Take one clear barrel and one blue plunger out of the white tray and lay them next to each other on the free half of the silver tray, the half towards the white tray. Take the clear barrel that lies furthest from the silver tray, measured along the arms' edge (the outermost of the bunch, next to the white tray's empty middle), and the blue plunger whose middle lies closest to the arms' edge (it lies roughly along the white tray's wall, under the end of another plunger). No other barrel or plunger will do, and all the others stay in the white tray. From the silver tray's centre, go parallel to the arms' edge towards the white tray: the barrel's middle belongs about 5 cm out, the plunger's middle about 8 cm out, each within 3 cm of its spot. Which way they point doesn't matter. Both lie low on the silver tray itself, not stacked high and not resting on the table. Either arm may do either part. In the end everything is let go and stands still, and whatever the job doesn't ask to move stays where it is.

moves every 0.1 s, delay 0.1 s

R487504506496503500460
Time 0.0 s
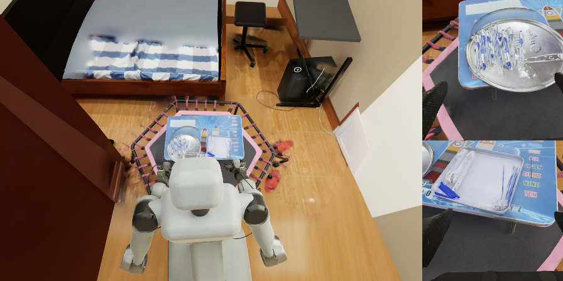C562 R535852399483558579598501520101e570795251 L431849395506558582600502492101e410794244

R474508512492506499460
R475502512495503501460e493514523
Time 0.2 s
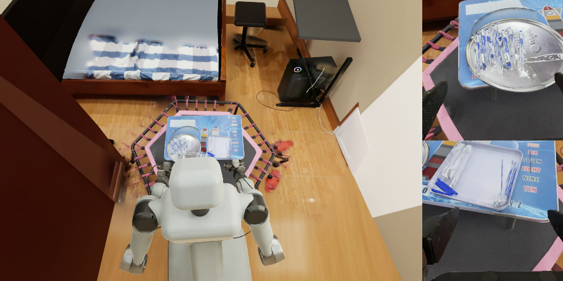C562 R533854400487563577599500516081e568797253 L431849395506558582600502492101e410794244

R477503513495503501460e497513526
R476510514492505498460
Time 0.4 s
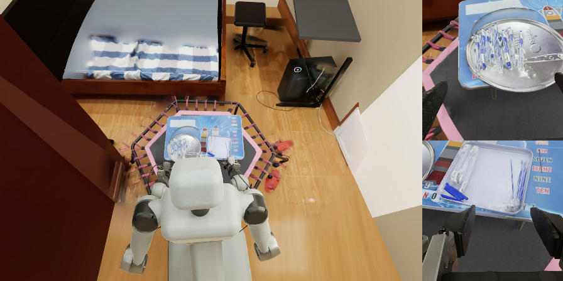C562 R528854402489566575599502513053e564800258 L431849395506558582600502492101e410794244

R465506516493505501469
R469508517492505500484e526510559
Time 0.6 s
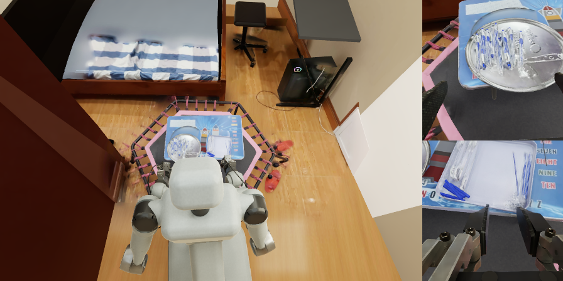C562 R522856405492570571600502509026e562804265 L431849395506558582600502492101e410794244

R471512517491505498495e527508568
R471509518493504498500
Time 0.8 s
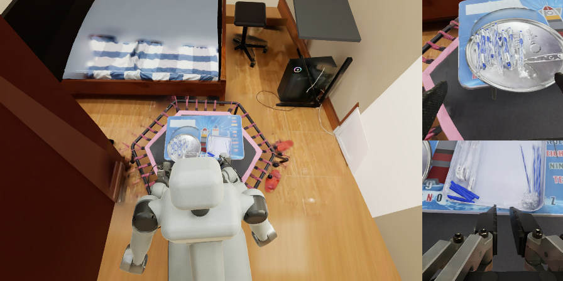C562 R517859407496575566600503503017e565806276 L431849395506558582600502492101e410794244

R472512517493504499500
R478514516493504499500e487505543
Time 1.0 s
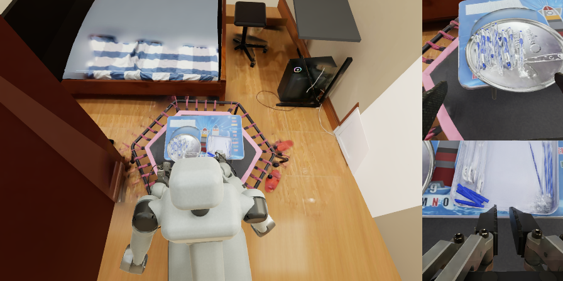C562 R511861411499578562600502500016e565808287 L431849395506558582600502492101e410794244

R483512515494503499500e489502537
R487509512495503499500
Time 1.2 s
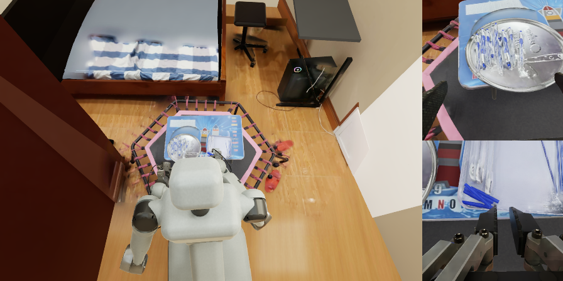C562 R507864413501582558600501497016e561809295 L431849395506558582600502492101e410794244

R490510509497502500500
R494510507498501500500e504497521
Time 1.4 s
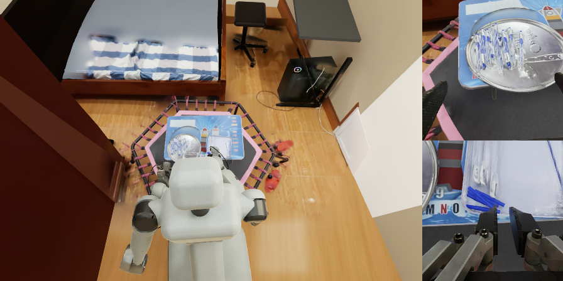C562 R504865416502583555600501495016e559809300 L431849395506558582600502492101e410794244

R499510505498501499500e512495522
R500506507499501498500
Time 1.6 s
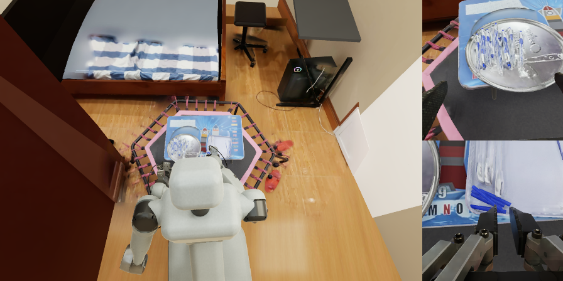C562 R503868417503584554600501493016e559809303 L431849395506558582600502492101e410794244

R498506505
R497506504498501500500e508495518
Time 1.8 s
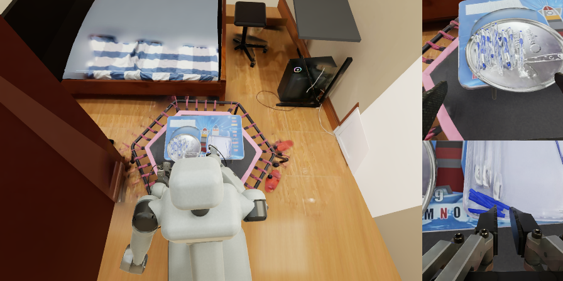C562 R503869418504584553600500493016e560808306 L431849395506558582600502492101e410794244

R498506504e513493521
R501503507
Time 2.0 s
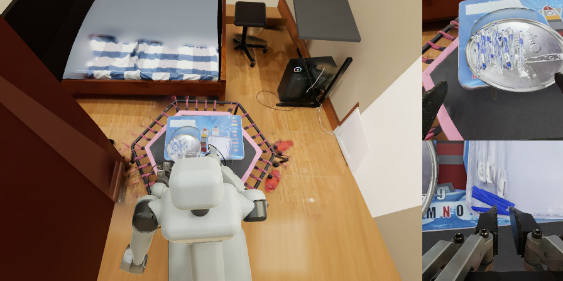C562 R502870418504585552600501492016e561807309 L431849395506558582600502492101e410794244

R499503502
R499502500e503498505
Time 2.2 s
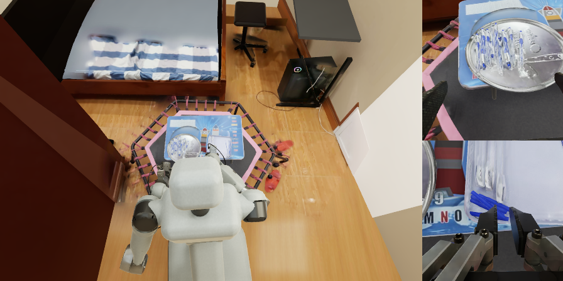C562 R503871419505585552600500492016e562806312 L431849395506558582600502492101e410794244

Re504498505
hold
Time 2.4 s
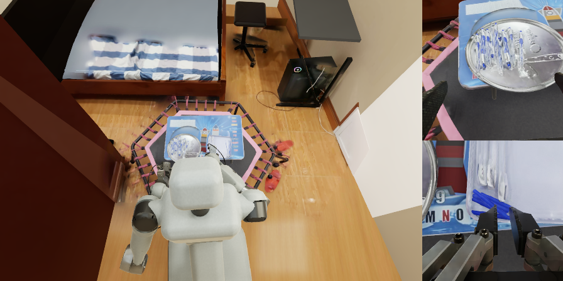C562 R502871419504585552600500492016e563806312 L431849395506558582600502492101e410794244

hold
hold
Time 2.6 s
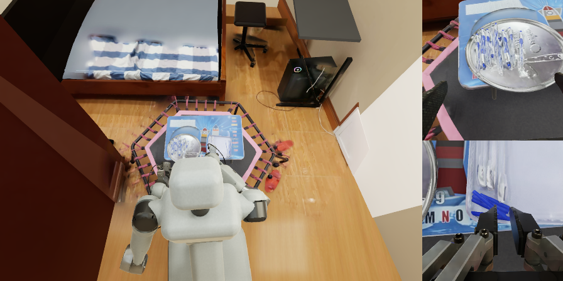C562 R502871419504585552600500492016e563806313 L431849395506558582600502492101e410794244

hold
R502509508
R503515514499501500500
R505515514e506492522
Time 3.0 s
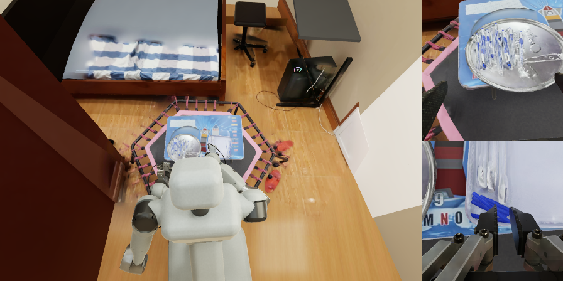C562 R502873421504585552600500492016e563805315 L431849395506558582600502492101e410794244

R502513511e510490523
R504511510
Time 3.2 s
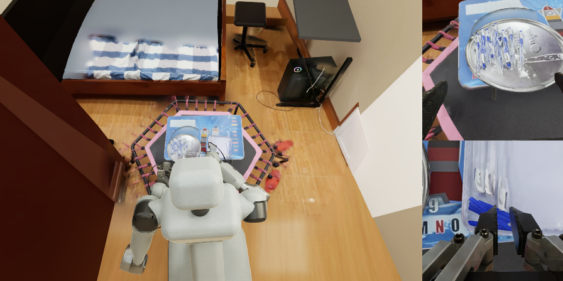C562 R503876424504586551600500491016e564804318 L431849395506558582600502492101e410794244

R501510507
R500508506
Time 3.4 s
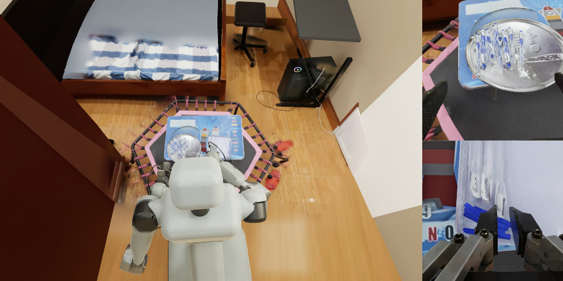C562 R503878426505586551600500491016e565803321 L431849395506558582600502492101e410794244

R500505504e507493514
R500505503e509491515
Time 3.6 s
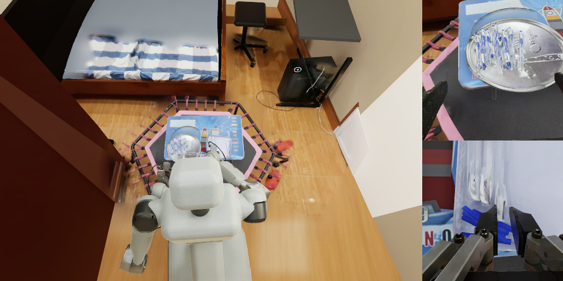C562 R503880426505586551600500491016e565802323 L431849395506558582600502492101e410794244

R502505505
R500506504
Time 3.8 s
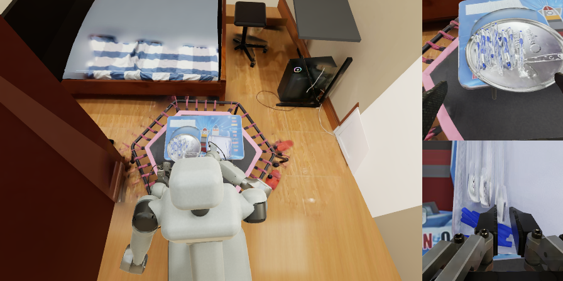C562 R504881427505586551600500491016e566801325 L431849395506558582600502492101e410794244

R500506503
R499502502
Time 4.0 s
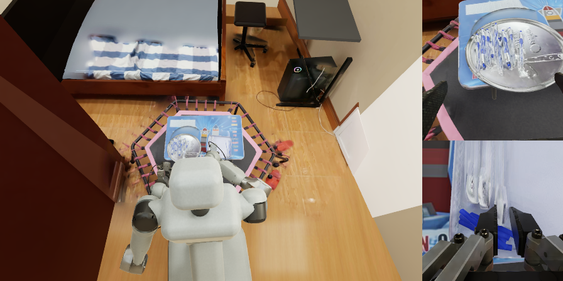C562 R504882428505586551600500491016e566801326 L431849395506558582600502492101e410794244

R499501501e503497506
R499501500500500500490e503497505
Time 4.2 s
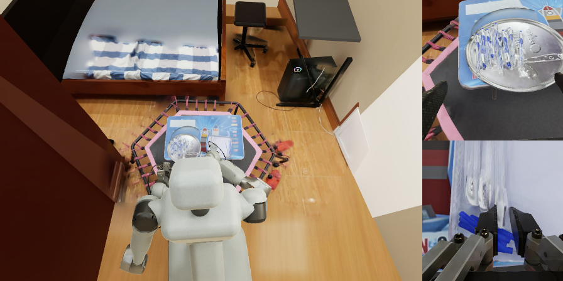C562 R503882428505586551600500491016e566800327 L431849395506558582600502492101e410794244

R501500500500500500490
R501500500500500500494
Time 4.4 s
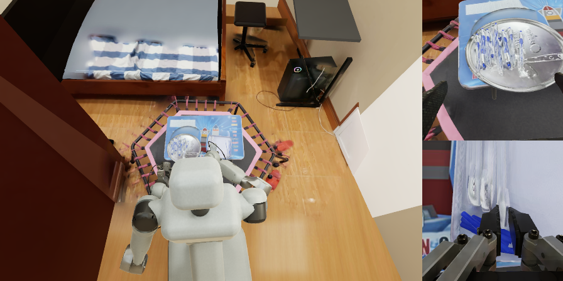C562 R503882428505586551600500491010e566800327 L431849395506558582600502492101e410794244

hold
hold
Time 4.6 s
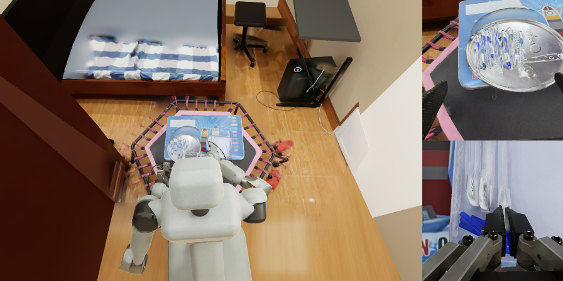C562 R504882428505586551600500491006e567800327 L431849395506558582600502492101e410794244

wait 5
R500488499
R501477499
R484472501501499501500
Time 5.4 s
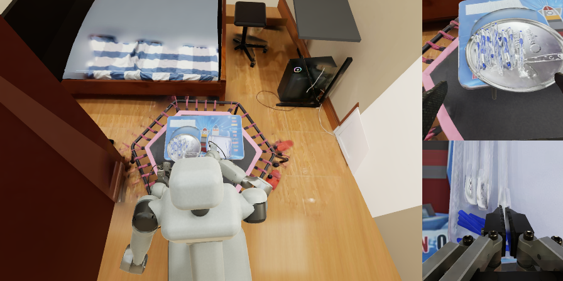C562 R504880428505586551600499491006e567800327 L431849395506558582600502492101e410794244

R469474501501497501500
R459484499500496501500e484497517
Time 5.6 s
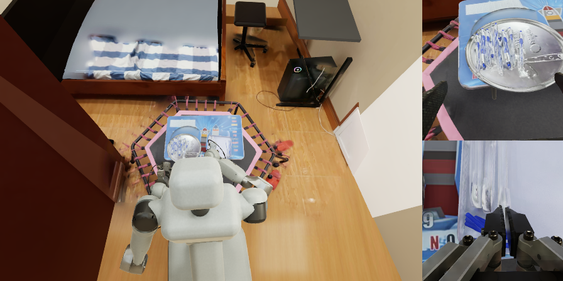C562 R501875428505586551600499492006e567799328 L431849395506558582600502492101e410794244

R461494500500497500500e483496519
R466499501501497499500
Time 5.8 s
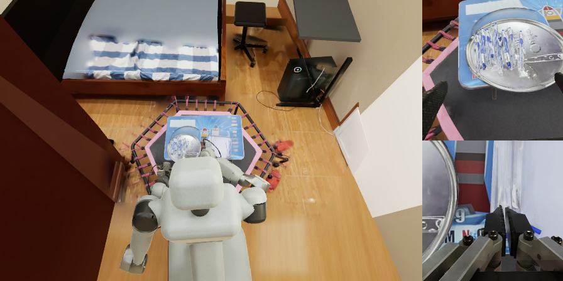C562 R493872427503586551600500494006e563799331 L431849395506558582600502492101e410794244

R466500499
R466501499500498500500
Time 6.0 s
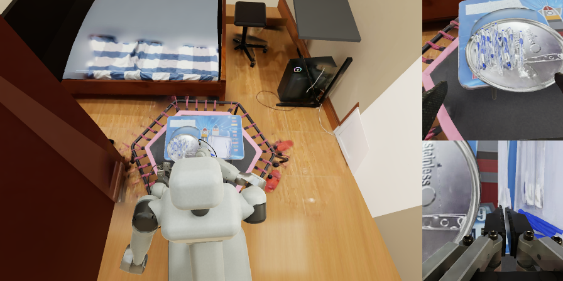C562 R485872427502586552600500496006e559799334 L431849395506558582600502492101e410794244

R466500499e481494516
R468500500500498500500e481492518
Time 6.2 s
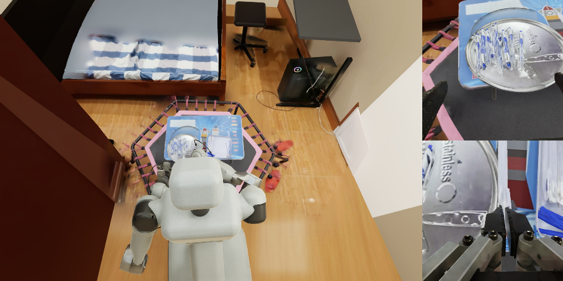C562 R478872426501586551600500497006e554799336 L431849395506558582600502492101e410794244

R467500502501497499500
R468501500500497499500
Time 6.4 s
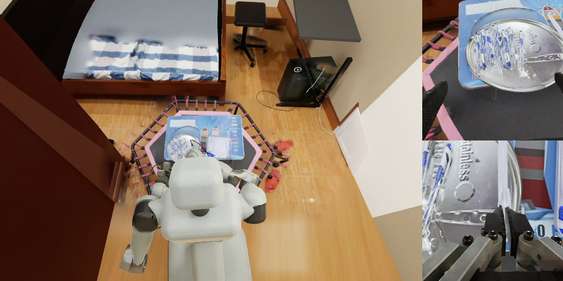C562 R471872426500586551600500499006e550797339 L431849395506558582600502492101e410794244

R477508500
R486512501500499500500
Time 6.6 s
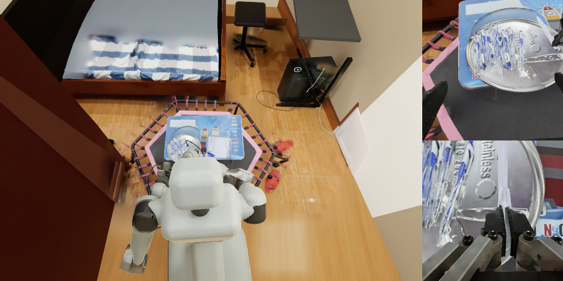C562 R465872426499586551600500501006e545797340 L431849395506558582600502492101e410794244

R491514500e494494509
R492511500500499499500e496493511
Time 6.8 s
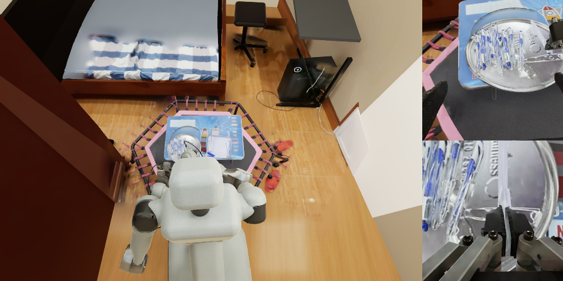C562 R462875425499586551600500502006e543797341 L431849395506558582600502492101e410794244

R495504502
R498505501
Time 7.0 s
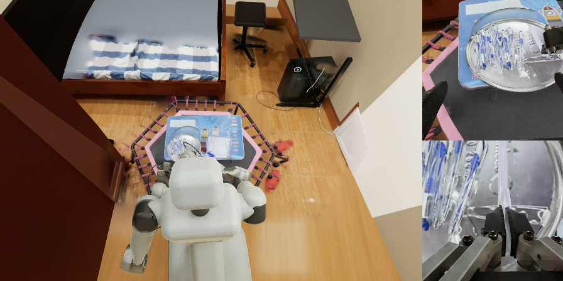C562 R461877426499586551600500503006e542795343 L431849395506558582600502492101e410794244

R499507501
R500508501
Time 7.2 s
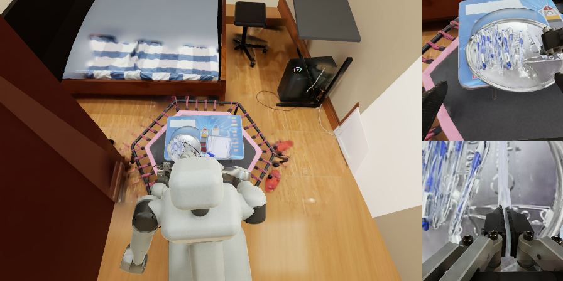C562 R461878426499586551600500503006e541795343 L431849395506558582600502492101e410794244

R500507501e501496506
R499507500500499500500e502495507
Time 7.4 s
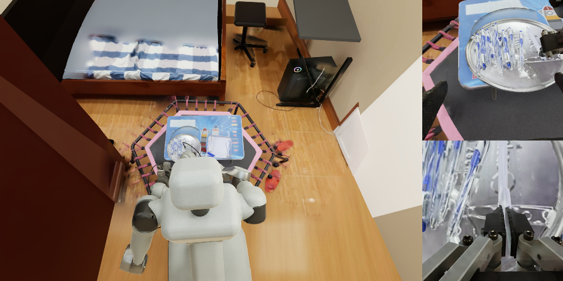C562 R460880426499586551600500503006e541795343 L431849395506558582600502492101e410794244

R500506502
R502504502
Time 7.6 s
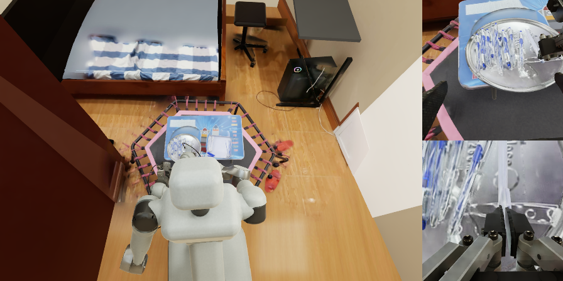C562 R460881425498586551600500504006e541794345 L431849395506558582600502492101e410794244

hold
hold
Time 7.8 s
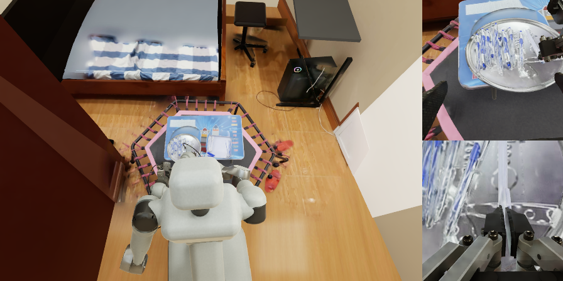C562 R460882426498586551600500504006e541794345 L431849395506558582600502492101e410794244

hold
R500500500501500500511
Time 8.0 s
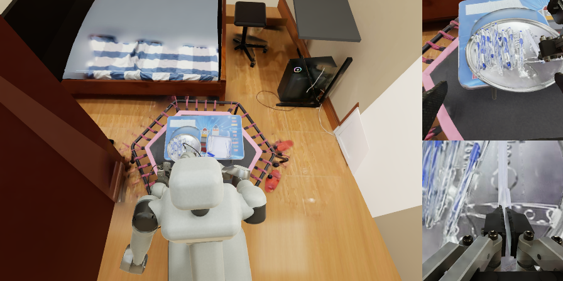C562 R460882426498586551600500504006e541794345 L431849395506558582600502492101e410794244

R500500500501500500511
R499500499500500500509
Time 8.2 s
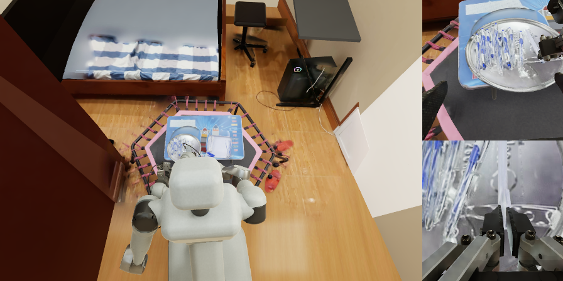C562 R460882426499586552600499504011e541794345 L431849395506558582600502492101e410794244

hold
hold
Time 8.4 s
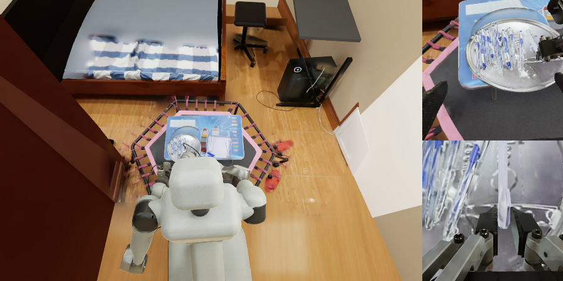C562 R460882426499586552600499504017e541794345 L431849395506558582600502492101e410794244

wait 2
R500490500500497500500
R500479500500493500500
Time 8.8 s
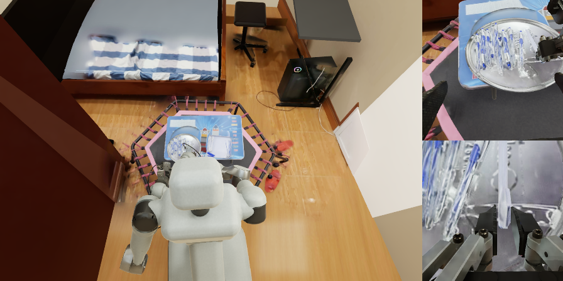C562 R460881426498586551600499505017e542794345 L431849395506558582600502492101e410794244

R503475501500488500500
R505476501500484500500
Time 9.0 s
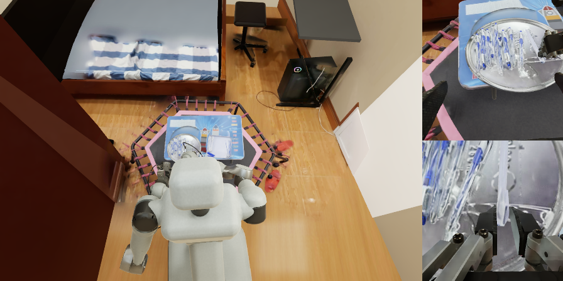C562 R461877425495586551599499511017e546793346 L431849395506558582600502492101e410794244

R512484499500482500494
R517489499500482500494e543475516
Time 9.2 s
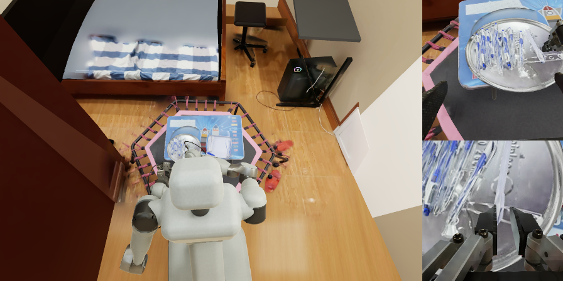C562 R462874425489586549597499523017e553790348 L431849395506558582600502492101e410794244

R521494498500482499500e542471518
R521495499500481499500
